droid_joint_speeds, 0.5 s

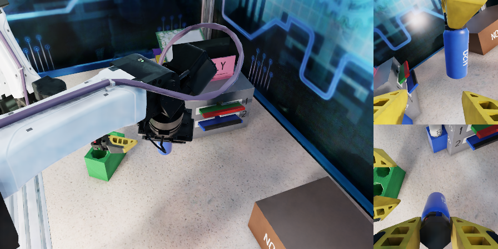R joints 25 94 89 -58 -23 -31, 323 -75 212, 19 54 -82, 90 -43 -7, 26. L joints -60 91 27 57 -35 23, 279 5 165, 90 -43 -9, -43 -79 -44, 54. Camera 160 -514 658, 32 67 -67, 91 -41 3

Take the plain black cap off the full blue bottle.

[0.01, 0.01, 0.02, -0.01, 0.01, 0.01, 1.00, -0.05, 0.11, 0.06, 0.08, -0.05, 0.06, 0.42]
